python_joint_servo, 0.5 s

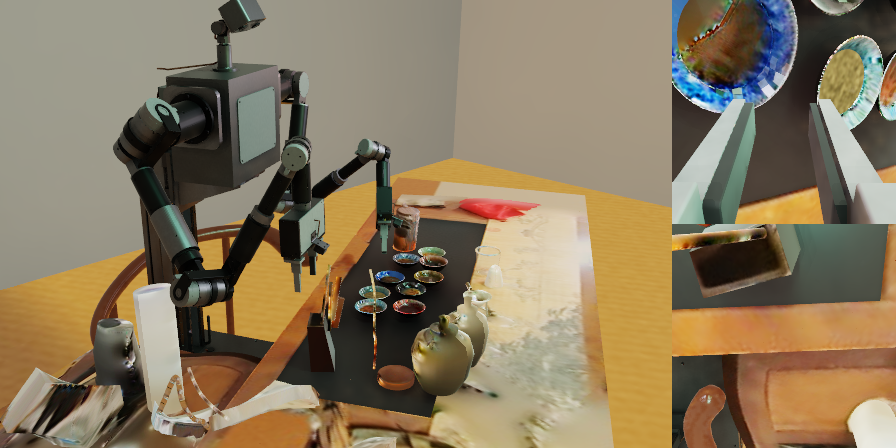R joints 137 -67 -91 -106 36 149 14, 400 -413 226, 2 2 -100, 2 -100 -2, 82. L joints -91 -110 117 -121 -8 105 -47, 430 101 105, 20 -56 -81, 25 -77 59, 18. Camera 958 -1737 876, -32 88 -34, 94 35 0
right.servo_j([2.390, -1.164, -1.580, -1.848, 0.624, 2.606, 0.242])
right.gripper.move(0.082)
left.servo_j([-1.589, -1.918, 2.044, -2.116, -0.142, 1.828, -0.817])
left.gripper.move(0.018)

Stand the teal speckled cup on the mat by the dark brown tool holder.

left.servo_j([-1.446, -1.879, 2.155, -2.039, -0.140, 1.514, -0.883])
